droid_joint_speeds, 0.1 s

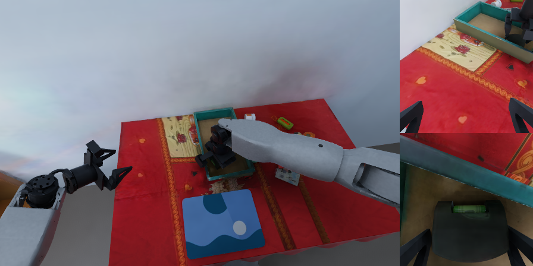R joints -44 -33 74 89 32 -29 76, 514 -66 29, 0 0 -100, 90 43 0, 74. L joints -19 39 7 -113 17 25 47, 478 278 188, 55 -67 -50, -77 -63 1, 90. Torso joints -249. Base. Head -8 56. Camera 171 53 775, 54 -7 -84, -13 -99 -1

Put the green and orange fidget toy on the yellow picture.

[-0.05, -0.03, 0.00, 0.10, -0.01, -0.04, 0.10, 0.16, 0.00, 0.00, 0.00, 0.00, 0.00, 0.00, 0.00, 0.01, 0.000, 0.000, 0.000, 0.00, 0.00, 0.00]
